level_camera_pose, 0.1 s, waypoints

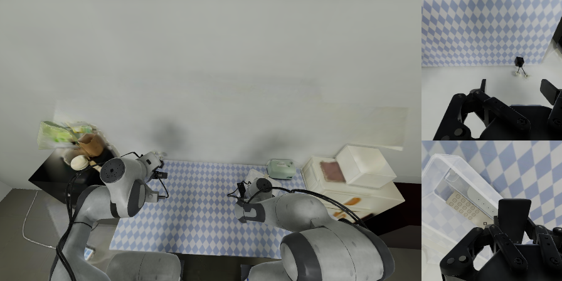R 235 1007 425, -4 98 20, -98 0 -18, 46. L -251 707 422, 3 88 48, -100 0 8, 88. Camera 1104, 2 74 68, 100 -2 0
R559752356496598520402500482046 L437677355503588548400500508088

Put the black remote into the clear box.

R559751356496598520402500482005
